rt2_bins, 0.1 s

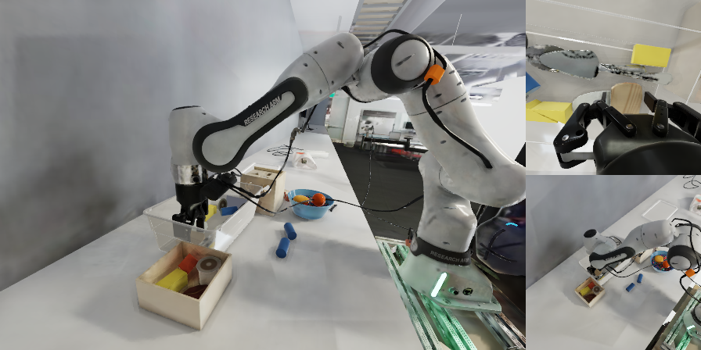R 655 179 19, -3 0 -100, -9 100 0, 74. Camera 358 622 366, 24 -93 -28, -96 -27 8

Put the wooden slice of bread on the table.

0 128 128 128 128 128 128 43
